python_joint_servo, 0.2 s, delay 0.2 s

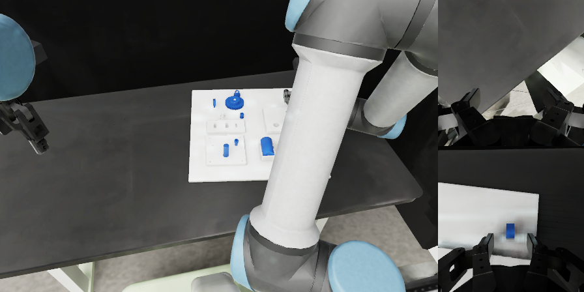R joints -214 -62 123 -179 -74 -27, 602 -417 34, 53 -3 -85, -6 -100 0, 46. L joints -204 -117 116 -88 -90 18, 324 251 303, 0 1 -100, -67 -74 -1, 85. Camera -111 2 703, 65 -14 -75, -22 -98 0
right.servo_j([-3.736, -1.084, 2.141, -3.122, -1.300, -0.469])
right.gripper.move(0.046)
left.servo_j([-3.565, -2.050, 2.029, -1.543, -1.565, 0.306])
left.gripper.move(0.085)

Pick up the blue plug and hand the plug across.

right.servo_j([-3.738, -1.081, 2.142, -3.122, -1.295, -0.469])
right.gripper.move(0.006)
